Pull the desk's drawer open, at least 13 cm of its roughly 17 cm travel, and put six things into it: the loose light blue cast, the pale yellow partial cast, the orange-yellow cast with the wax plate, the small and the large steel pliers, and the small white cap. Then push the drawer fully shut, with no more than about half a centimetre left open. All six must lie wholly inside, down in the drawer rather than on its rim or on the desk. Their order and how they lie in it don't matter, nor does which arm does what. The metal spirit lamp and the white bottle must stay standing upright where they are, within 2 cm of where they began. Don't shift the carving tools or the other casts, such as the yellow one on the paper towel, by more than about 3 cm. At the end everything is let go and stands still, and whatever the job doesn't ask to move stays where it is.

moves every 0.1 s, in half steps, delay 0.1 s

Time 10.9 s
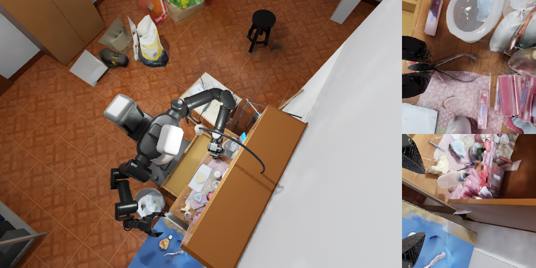C571 R445857208579560488487498401093e366837292 L534879330513599495466500406013e541779410

L506496498
L505496497
L505496497
L505496497
L503496498
L503496498
L503496498
L503496498
L503496498
L503496498
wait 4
L480500523
L461500546498502501490
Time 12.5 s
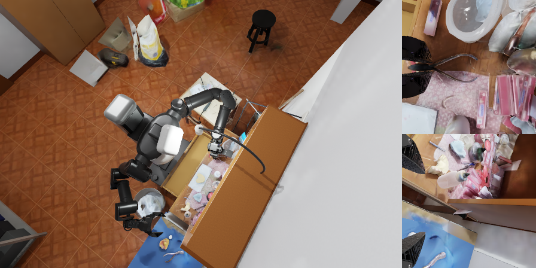C571 R445857208579560488487498401093e366837292 L534878331514599495466500406013e540779412

L433502572500512500490
L419502587502520499490
L403510595503524501490
L402516598502522499490
L407538602499496506490
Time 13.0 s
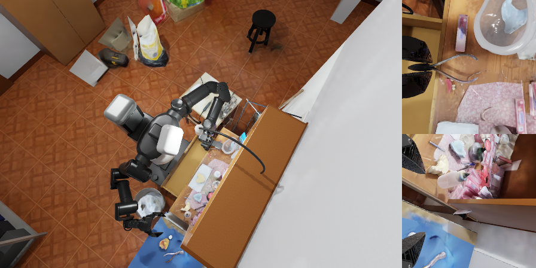C571 R445857208579560488487498401093e366837292 L518879349517598493452501412013e532782428

L415558603499472513490
L436578587499466513490
L450588565499468513490
L470592542501482509490
L484592523502494503490
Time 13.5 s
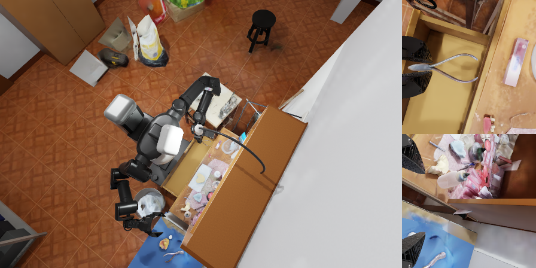C571 R445857208579560488487498401093e366837292 L503895368512599492471496404013e519788443

L491578508
L490566507
L492552503
L495544503
L497534502
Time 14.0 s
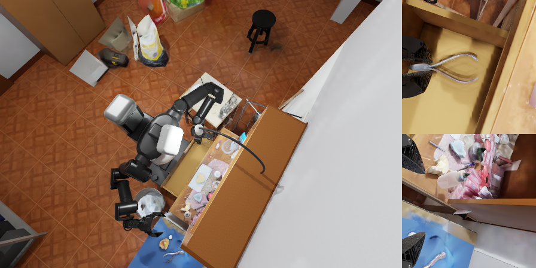C571 R445857208579560488487498401093e366837292 L503912370512599493473496404013e526795433

L498528501
L497516499501500502514
L497506499501500502514
L497502499500502500511
L497502502500502500505
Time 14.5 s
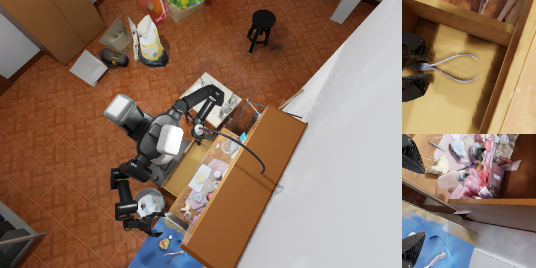C571 R445857208579560488487498401093e366837292 L503917369511599494473497404022e528797430

L497502502
L497502502
L497502502
L497502502
L497502502
L497502502
L497502502
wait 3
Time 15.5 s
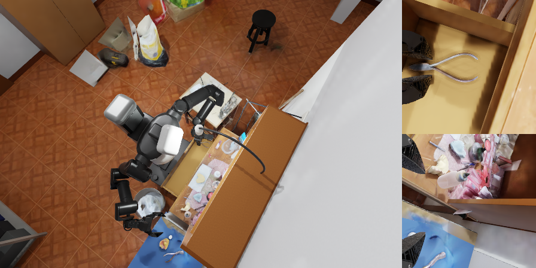C571 R445857208579560488487498401093e366836290 L502917370511599494472497404025e527797431

hold
R509518477502492506494 L500476500
R516536455501484512494 L498452501499500498500
R533546431502478513486 L502432499496504491500
R547552420502476513489e512478364 L502424499495506486500
R554544412500472514484 L497428502496508483500
R550538413503472515489 L496434505495510482500
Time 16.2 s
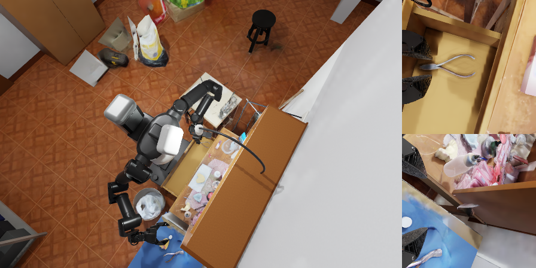C571 R452866193573568501504497400079e367832267 L502903370519598491467497406025e523792438

R530530409500470524486 L481448522500508483494
R512526407495470535490 L473456535506504484494
R501522410490472538489 L453478551509502489488
R499520416490472536493 L445494562510500490490
R502518431492476527500 L443518563504504492489
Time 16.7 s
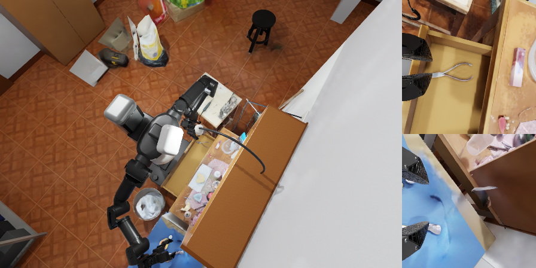C571 R457874170551585515532498405061e380817235 L498892377535593491462506408016e515792445

R504510439491482523500 L451534555494510492493
R507508457494488516500 L459548554487516487490
R511502466496492508500 L465556548481520486494
R506500484498496504500 L476554533483522482500e492554484
R505500497 L492544517484522477500
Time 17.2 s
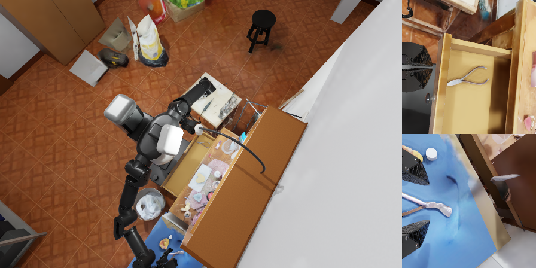C571 R458876158535592516544498410059e394808223 L489901387544586475451500413000e513799444

L504540502487516480500
Re498488494 L506542498493510486500
Re497488495 L507524496497504492500
R496500498 L503508498e492502506
Le492494510
